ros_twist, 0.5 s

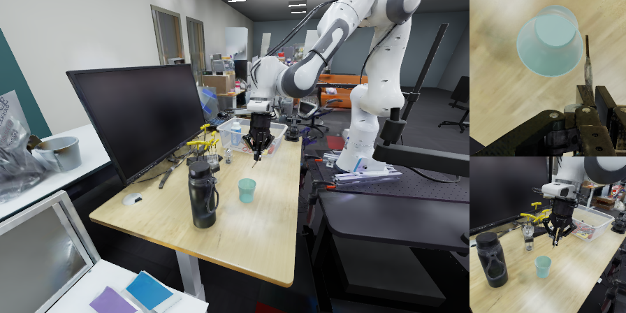R 467 262 190, 1 21 -98, -84 -53 -13, 8. Camera 452 903 531, 14 -87 -47, -99 -16 0

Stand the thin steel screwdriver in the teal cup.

twist: {linear: {x: 0.029, y: 0.020, z: -0.054}, angular: {x: 0.36, y: 0.48, z: -0.08}}
gripper: {position: 0.000}
